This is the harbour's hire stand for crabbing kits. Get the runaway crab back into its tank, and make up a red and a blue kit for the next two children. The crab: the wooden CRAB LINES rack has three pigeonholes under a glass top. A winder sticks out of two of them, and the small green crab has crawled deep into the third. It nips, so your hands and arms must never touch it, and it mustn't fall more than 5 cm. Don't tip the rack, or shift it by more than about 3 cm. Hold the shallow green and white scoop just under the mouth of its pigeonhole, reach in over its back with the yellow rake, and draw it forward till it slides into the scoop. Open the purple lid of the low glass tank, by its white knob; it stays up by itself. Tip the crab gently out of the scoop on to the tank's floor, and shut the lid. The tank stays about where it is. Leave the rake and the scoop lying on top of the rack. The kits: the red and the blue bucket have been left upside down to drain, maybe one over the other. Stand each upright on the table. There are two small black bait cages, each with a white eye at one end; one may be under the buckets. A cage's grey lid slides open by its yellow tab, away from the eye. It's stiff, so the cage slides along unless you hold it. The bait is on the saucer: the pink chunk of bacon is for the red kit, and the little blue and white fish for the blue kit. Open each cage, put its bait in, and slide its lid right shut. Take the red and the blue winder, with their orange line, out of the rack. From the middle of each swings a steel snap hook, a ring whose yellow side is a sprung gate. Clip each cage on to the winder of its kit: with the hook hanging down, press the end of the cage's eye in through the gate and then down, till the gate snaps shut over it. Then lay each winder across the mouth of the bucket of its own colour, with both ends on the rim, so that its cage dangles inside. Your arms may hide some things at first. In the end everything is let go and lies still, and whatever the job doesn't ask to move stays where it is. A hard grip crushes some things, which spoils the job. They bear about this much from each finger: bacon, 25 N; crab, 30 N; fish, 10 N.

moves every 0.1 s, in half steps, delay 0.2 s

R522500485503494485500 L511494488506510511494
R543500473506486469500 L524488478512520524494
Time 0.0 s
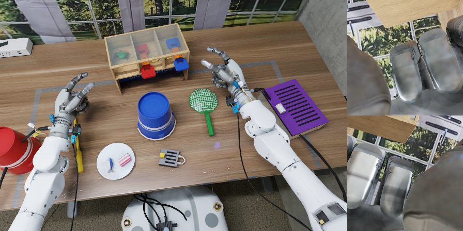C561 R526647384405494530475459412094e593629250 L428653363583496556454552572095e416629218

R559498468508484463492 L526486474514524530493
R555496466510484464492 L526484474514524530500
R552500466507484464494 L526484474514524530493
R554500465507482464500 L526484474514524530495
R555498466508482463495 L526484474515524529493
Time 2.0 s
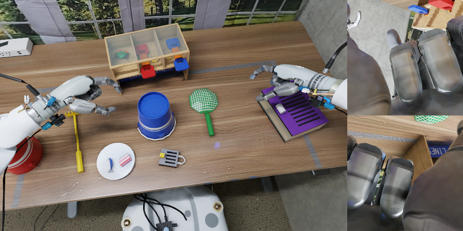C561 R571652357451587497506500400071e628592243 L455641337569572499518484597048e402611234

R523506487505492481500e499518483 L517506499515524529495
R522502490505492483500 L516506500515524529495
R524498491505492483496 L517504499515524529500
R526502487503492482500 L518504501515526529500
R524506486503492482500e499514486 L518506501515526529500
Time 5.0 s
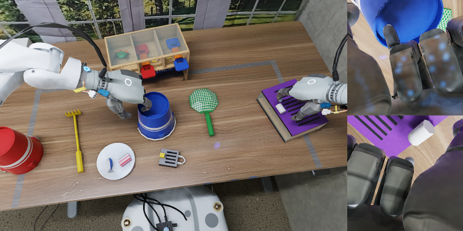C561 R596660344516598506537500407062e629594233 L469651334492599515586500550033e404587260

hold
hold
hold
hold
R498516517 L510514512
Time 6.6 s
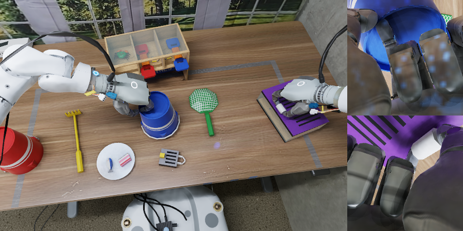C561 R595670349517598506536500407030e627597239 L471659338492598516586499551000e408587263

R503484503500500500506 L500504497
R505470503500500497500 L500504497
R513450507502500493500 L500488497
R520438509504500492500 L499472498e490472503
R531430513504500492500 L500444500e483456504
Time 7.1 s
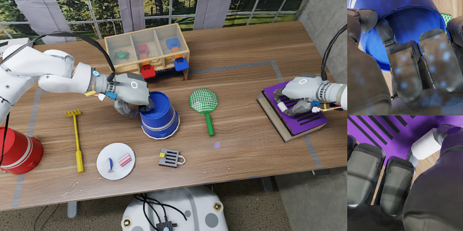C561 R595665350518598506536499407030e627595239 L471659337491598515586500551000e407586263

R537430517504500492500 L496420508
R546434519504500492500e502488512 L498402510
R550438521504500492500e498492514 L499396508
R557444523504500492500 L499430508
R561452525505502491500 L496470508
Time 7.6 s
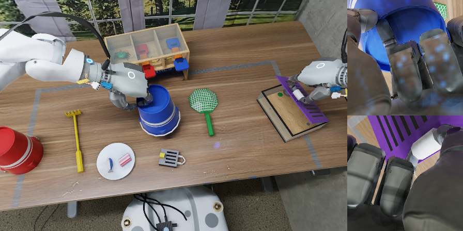C561 R604649353524597509537499407030e629590241 L472642336492599514586500551000e404579263

R542472517503502495500 L497494503
R542482517502500496500e493506521 L500492503e496480501
R553482521502500493500e490506529 L500492503e496478501
R552484523503502495500 L498490504
R542494517502502496500 L501492504
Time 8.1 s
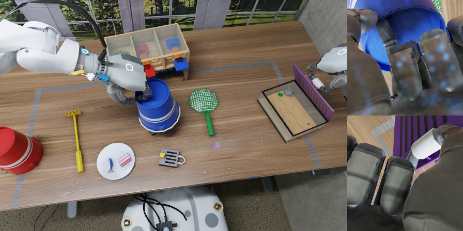C561 R616641358530595512537500407030e628587245 L471639337491599515586500551000e403575264

R525500508500500497526 L501494502
R510504502500500500526e496506508 L501496502
R502504499498500501515e495510504
hold
hold
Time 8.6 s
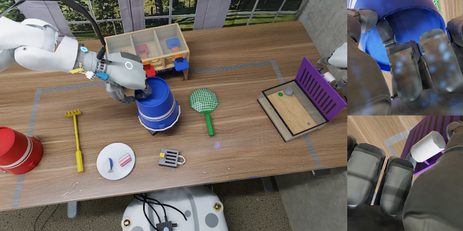C561 R622640360532594512536500407050e627587249 L472638337492598515586500551000e403573264

R497504497
R499504498
R500484500
R500468500
R501464502
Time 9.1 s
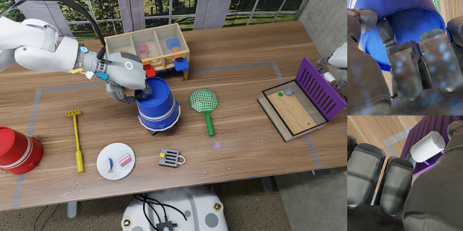C561 R622640360531594512537500407050e627587249 L471638337492598515586500551000e403573264

R501478502e495510507
R501482502e493516508 Le498486501
R500480503 Le498484501
R501474504
R501482502
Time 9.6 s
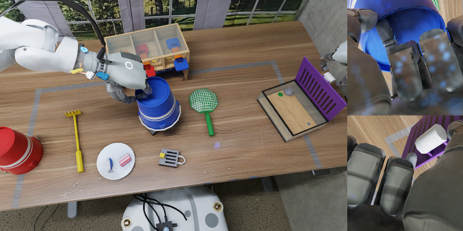C561 R622634360531594512537500407050e627587250 L472638337492598515586499551000e403572264

R501482502
R501482502e493510508
R503486500e493514508
R500490503
R501492502 Le498488501
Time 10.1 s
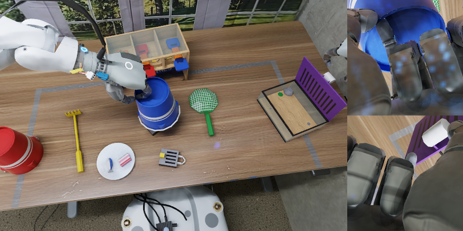C561 R622630360532594512537499407050e626587251 L471638337491598515586500551000e402571264

R500498500 Le498488501
hold
hold
hold
hold
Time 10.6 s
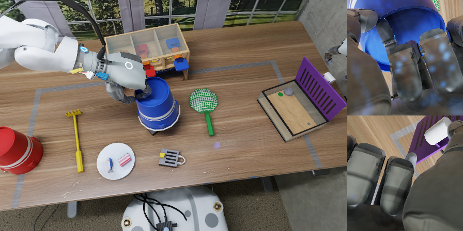C561 R622629360532594512536500407050e626588252 L471638337491598515586500551000e402570264

hold
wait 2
R476498496495502509500 L494496499500484500500
R453496492489502519500 L488496497500468500500
R444498491488502520500 L481500492498462501500
R445498493486502521500 L486506486498462501500
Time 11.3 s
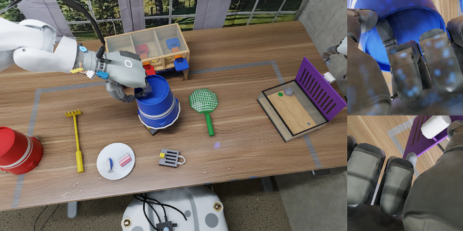C561 R617629359525597509536499407050e626588253 L470636339490598515579499561000e399570259

R443498492488502523500 L489502486498462501500
R444498491488502523500 L489500486498462501500
R443498489488502523500 L490498488500464500500
R444498491488502523500 L490498488500464500500
R444498491486502521500 L488498489499462498500
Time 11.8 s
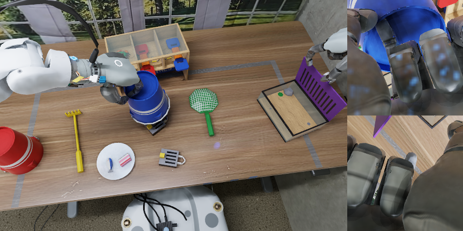C561 R602627357504600498535496406050e625589255 L466636337485598510554500584000e389571246

R443498492486502521500e501492502 L490498490499462498500
R440496492488502523500e504490499 L490498490500462500500
R446502487486502521500 L491498489500462500500
R443506487486502521500 L491496489500462500500
R443502489486502521500 L490498490498462501500
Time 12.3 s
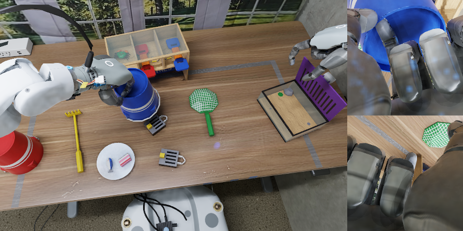C561 R588625355483598487534493406050e624589256 L462635336483598504521499598000e386572238

R442500488488502523500e500502500 L490498490500462500500
R442498488488502523500e502500499 L492496491499464498500e510528512
R444504488486502521500 L494500489499464498500e515530522
R442506488485502523500 L495498494499462498500
R440506489485502523500 L495498491499464496500
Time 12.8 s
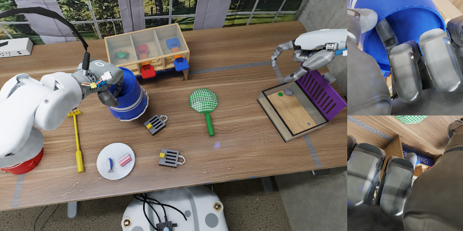C561 R573624353463590477534490406050e623592255 L457633335482598498486499599000e387575240

R442506488488500523500 L497500490497468493500
R442508488488500523500e496512498 L497496493497470487500
R443510489488502523500e496510495 L498494494499472483500
R442514488486502521496 L497494493500476477500
R440514486485502523500 L497496490499480473500
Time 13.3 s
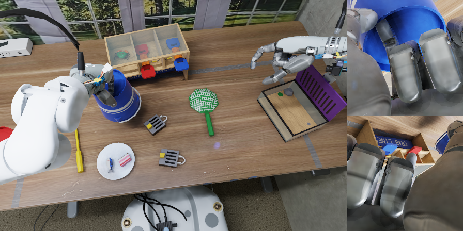C561 R558624350444577469535487407050e621598255 L455632334492599493457503590000e390580244

R440510486485502523500 L495492494501482469500
R442510488488502523500 L493488495501482466500e496554450
R439510488488502523500 L493488495500482464500e499560444
R439512488486502524500 L492492493500482462500
R440510486488502523500 L492492493501482463500
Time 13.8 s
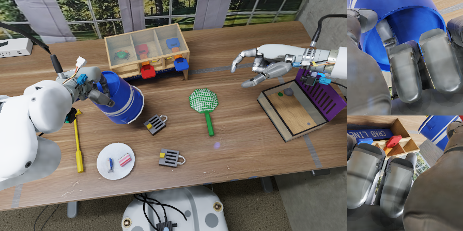C561 R543625348429560462536484408049e617605254 L455630332520598492447518583000e389588236

R442510488488502523500 L489492496501482463500
R439510488486500524494 L491494495501482463500
R439510488485500523494 L489494493501482463500
R440510489486502521500 L488494492500482462500
R440508489488502523500 L488496492498482463500
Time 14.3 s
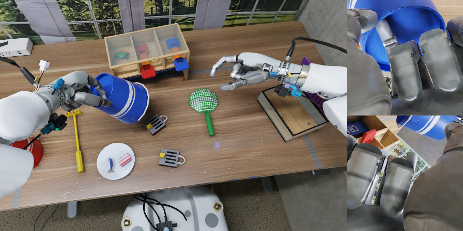C561 R528627345418539457538481410042e611613253 L455628330551586498444535575000e392602224

R438510486486502524500 L487496493498480463500
R440512486486502524500 L489496493498480463500
R440510486488502523500 L489496493498482463500
R440510489488502523500 L488496492500482462500
R443510487488502520495 L488496492500482462500
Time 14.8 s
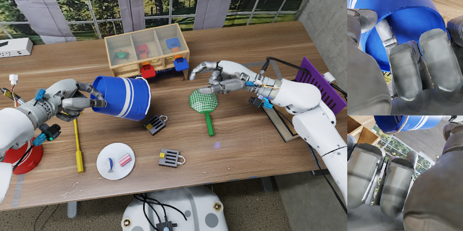C561 R513627343412516456540480411042e603622251 L454626328575565506448553567000e402617213

R445510485488500517495 L490498490498482463500
R447508481492500512500 L490498490498482463500
R449506482495500507500 L490496490498482463500
R469504487 L492500493500488477500e530520476
R473504486 L493498495499490480500e527514479
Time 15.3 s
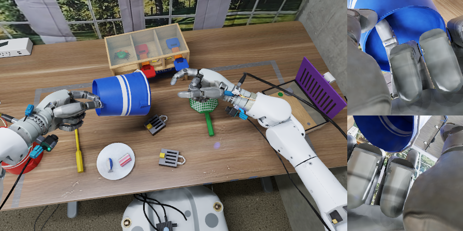C561 R500629339410501457542478412037e595628249 L452624326591538518459569560000e415629206

R474504487 L493498495499490480500
R471504483 L493498495500490477500
R481502489 L496500495500494487500
R485502491 L496500495500494490500
R485502494 L497500497500494487500
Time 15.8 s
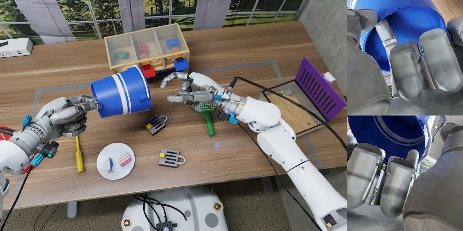C561 R494629337410500456543478412037e593629247 L452623325594524525466575557000e423634202

R482504491 L499500496500494487500
R484504490 L496500495500494487500
R485504491 L496500495500494487500e513504487
R485504491 L497500497498494488500e510502487
R489504493 L495502497499496493500
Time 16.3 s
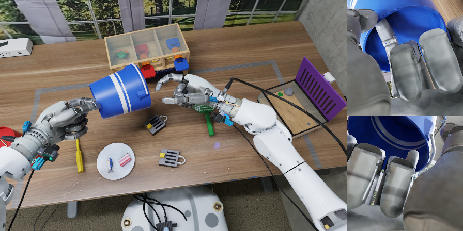C561 R491629335410500456543478412037e593630247 L452622325595513529472578556000e428636200

R493504495 L496502498
R496502498
R497502500
hold
hold
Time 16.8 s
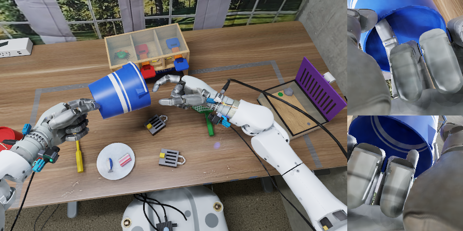C561 R490629334410500456543478412037e590631248 L451622325594511531473579556000e429636199

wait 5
R483512504506492511500
R465524508512486521500
R458528505508488519500
R464520503504492512500
R471506495504496505500
R471500490
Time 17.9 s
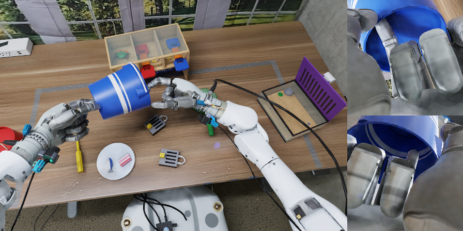C561 R483633334415493449552490415037e579632253 L451622324595511531473579556000e429636198

R485498491500500500464 Le486496496
R494498492498500501464 Le486496496
R499500498498500501492 L496504501
L496502501
hold
